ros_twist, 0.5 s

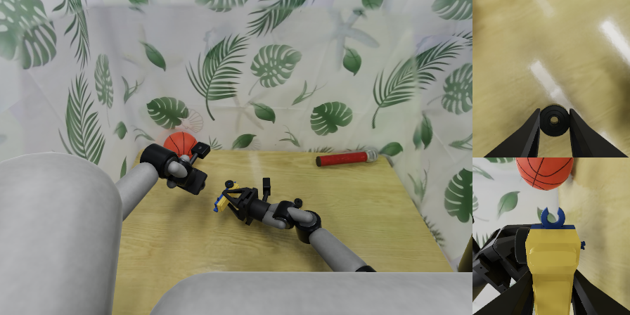R 470 81 80, 51 85 -13, -7 -11 -99, 31. L 518 171 77, 40 -25 -88, -50 -87 2, 26. Base. Camera 63 59 666, 70 -1 -72, 0 -100 1

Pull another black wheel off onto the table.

right_twist: {linear: {x: 0.000, y: 0.000, z: 0.000}, angular: {x: 0.00, y: 0.00, z: 0.00}}
right_gripper: {position: 0.009}
left_twist: {linear: {x: 0.014, y: 0.013, z: -0.082}, angular: {x: 0.04, y: -0.01, z: 0.00}}
left_gripper: {position: 0.010}
cmd_vel: {linear: {x: 0.000, y: 0.000}, angular: {z: 0.000}}
